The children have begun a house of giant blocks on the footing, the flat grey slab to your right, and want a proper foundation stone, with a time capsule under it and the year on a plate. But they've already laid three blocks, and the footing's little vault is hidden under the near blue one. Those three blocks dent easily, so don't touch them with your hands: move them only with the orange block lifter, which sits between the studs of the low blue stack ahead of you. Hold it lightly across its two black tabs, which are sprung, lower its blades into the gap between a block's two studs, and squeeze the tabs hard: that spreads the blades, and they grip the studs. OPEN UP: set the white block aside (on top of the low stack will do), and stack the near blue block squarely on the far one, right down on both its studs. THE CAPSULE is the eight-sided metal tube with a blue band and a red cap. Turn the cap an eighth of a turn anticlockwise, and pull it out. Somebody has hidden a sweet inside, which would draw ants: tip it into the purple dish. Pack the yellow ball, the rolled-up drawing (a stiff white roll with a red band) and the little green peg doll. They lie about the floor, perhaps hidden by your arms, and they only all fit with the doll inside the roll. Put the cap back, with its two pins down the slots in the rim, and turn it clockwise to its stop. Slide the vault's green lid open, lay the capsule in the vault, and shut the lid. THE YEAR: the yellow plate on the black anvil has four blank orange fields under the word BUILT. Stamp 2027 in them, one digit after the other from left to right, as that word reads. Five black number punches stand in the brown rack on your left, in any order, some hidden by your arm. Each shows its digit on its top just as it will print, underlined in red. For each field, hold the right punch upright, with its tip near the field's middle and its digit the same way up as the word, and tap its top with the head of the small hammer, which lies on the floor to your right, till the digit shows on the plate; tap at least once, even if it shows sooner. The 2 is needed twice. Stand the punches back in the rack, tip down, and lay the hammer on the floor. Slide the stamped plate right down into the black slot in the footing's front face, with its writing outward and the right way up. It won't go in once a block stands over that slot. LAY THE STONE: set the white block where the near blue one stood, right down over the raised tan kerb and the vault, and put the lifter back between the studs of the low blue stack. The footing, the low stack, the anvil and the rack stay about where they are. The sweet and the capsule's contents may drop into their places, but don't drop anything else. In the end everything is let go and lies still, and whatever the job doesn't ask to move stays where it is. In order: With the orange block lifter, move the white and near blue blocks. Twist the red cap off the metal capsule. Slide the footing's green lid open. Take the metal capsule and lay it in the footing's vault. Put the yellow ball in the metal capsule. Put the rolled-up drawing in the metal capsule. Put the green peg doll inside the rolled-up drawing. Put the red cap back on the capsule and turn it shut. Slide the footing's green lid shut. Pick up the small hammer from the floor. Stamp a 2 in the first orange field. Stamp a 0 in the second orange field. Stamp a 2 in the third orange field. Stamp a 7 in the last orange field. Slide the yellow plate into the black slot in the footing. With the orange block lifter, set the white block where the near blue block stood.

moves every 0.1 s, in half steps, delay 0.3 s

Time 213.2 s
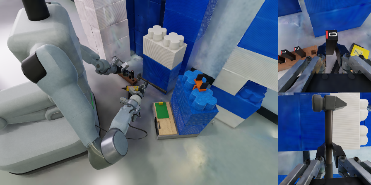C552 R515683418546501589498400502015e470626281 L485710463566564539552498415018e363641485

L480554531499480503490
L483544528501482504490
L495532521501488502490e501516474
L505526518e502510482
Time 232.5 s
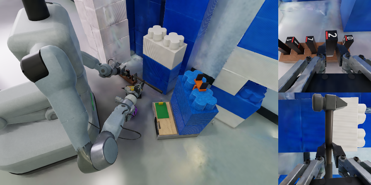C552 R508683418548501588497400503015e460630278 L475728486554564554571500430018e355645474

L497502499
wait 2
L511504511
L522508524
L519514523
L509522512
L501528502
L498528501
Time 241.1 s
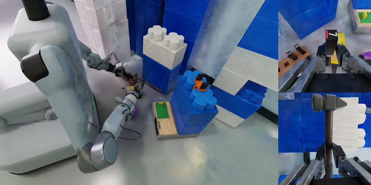C552 R508683418548501588497400503015e460630278 L478703446576565508511499401018e349629490

L503516492502504499490
L502516493
L504514494500504500490
L504512494
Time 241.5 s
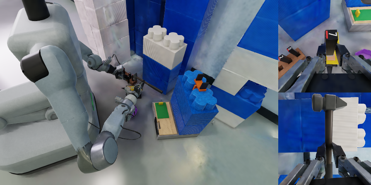C552 R508683418548501588497400503015e460630278 L479705442576565504505500400018e350630490

L503512497
L502512495499502498490
L503506497
hold
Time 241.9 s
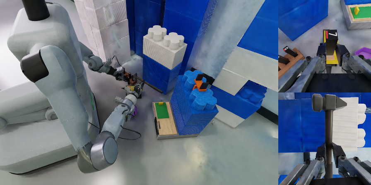C552 R508683418548501588497400503015e460630278 L479708441576565502503500400018e351631490

hold
hold
hold
hold
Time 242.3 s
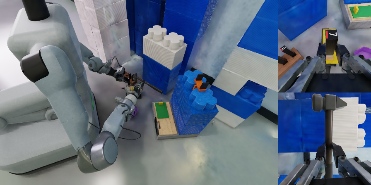C552 R508683418548501588497400503015e460631278 L479709440577564501502499400018e351632489

hold
R477504519499502498490 L500508500
R455508539 L500516500500502500490
R447508542 L499516498
R450508538 L500512500
R449510541497500499490 L499508498
R451508540 L499508498
R473502519e476520509 L501504497
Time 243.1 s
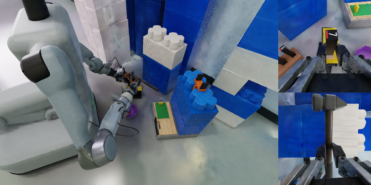C552 R501684424549501587496400503014e458635282 L479711440577564501501500400018e352632489

R495500504e478510500
R502530499
R501558502
R499580498
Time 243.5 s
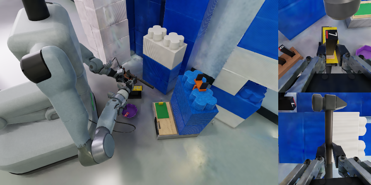C552 R494685430549502587496400504014e455639285 L479712440577564501501500400018e352632489

R499560498
R499498498e485504495
R499456496e488486475 L501496497
R499430496 L501496497
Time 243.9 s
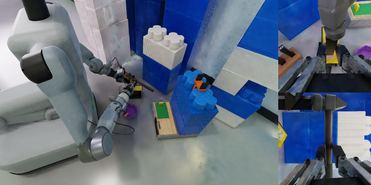C552 R495694430549500587495400503015e452642288 L479713441577564501501500400018e352632489

R500440504
R498500505
R499554503
R500576500e475530529
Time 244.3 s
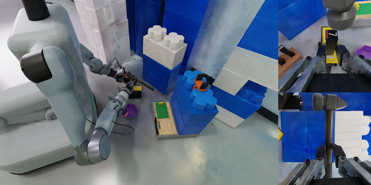C552 R494687429549502587496400505015e451641285 L480712440577564500501499400018e352632489

R499558498e476522520
R501508497
R502482495
R502470495
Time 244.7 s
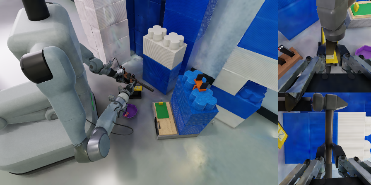C552 R494694430548501588495400503015e449644288 L479712440577564501501500400018e352632489

R500468500
R499470503
R501476502
R501480502
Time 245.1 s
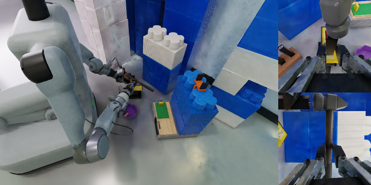C552 R494692430549502587496400505015e448643287 L479712440577564500501499400018e352632489

R501482502e490500495
R501482502e487500494
R500482500
R498486501
